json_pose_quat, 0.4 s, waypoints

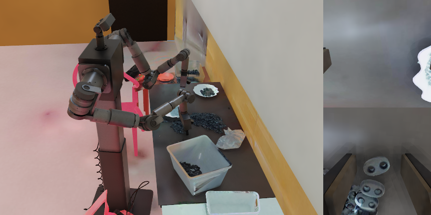R 492 40 16, 14 4 -99, 30 -96 0, 34. L 444 420 100, -5 0 -100, 0 -100 0, 80. Camera 499 -1560 1294, -9 82 -56, 99 10 0
{"right": {"position": [0.492, 0.040, 0.016], "rotation": [0.010, -0.986, -0.149, -0.071], "gripper": 0.034}, "left": {"position": [0.444, 0.420, 0.100], "rotation": [0.001, -1.000, -0.002, 0.024], "gripper": 0.080}}

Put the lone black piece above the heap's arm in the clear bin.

{"right": {"position": [0.491, 0.040, 0.015], "rotation": [0.010, -0.986, -0.149, -0.070], "gripper": 0.031}, "left": {"rotation": [0.001, -1.000, -0.003, 0.024]}}
